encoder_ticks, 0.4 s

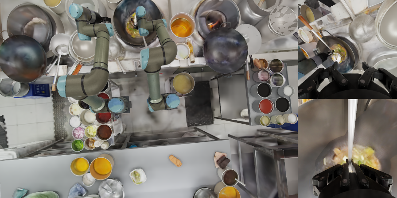R joints 96 -48 81 -133 -90 -4, 729 -14 66, 14 3 -99, -19 98 0, 11. L joints 89 -75 94 -131 -110 6, 666 260 306, 34 -33 -88, 22 94 -27, 88. Camera -14 -1 1349, 4 -3 -100, -8 -100 3
3146,1506,2975,538,1027,2002,11,3060,1197,3121,556,801,2115,88

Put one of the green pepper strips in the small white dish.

3145,1503,2974,545,1028,2001,0,3060,1197,3121,556,801,2115,88
